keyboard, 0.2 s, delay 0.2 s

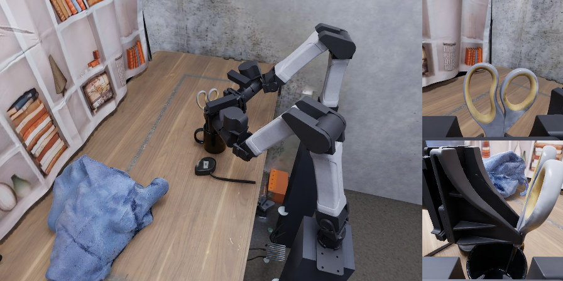R 47 699 845, -71 28 -64, -67 1 74, 22. L -8 657 831, -43 -2 90, 90 -7 43, 24. Camera 807, 0 68 73, 100 0 0

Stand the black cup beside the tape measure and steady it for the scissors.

R> x1 L> f4 x24
